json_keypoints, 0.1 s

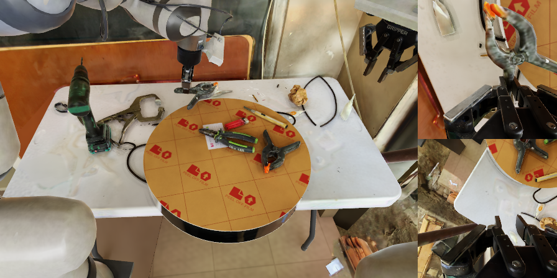R 422 -321 343, 0 0 -100, 73 68 0, 31. L 608 148 127, 1 15 -99, -100 -5 -1, 15. Camera -116 -4 694, 66 7 -75, 10 -100 -1
{"right": {"points": [422.5, -321.2, 463.4, 403.4, -338.6, 343.5, 440.3, -304.0, 343.2]}, "left": {"points": [607.3, 131.1, 245.4, 590.3, 147.7, 126.5, 625.5, 149.3, 126.9]}}

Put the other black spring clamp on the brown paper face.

{"right": {"points": [422.5, -320.9, 463.3, 403.5, -338.4, 343.5, 440.2, -303.9, 343.2]}, "left": {"points": [579.6, 98.6, 258.5, 568.3, 114.6, 139.7, 588.2, 115.4, 139.6]}}
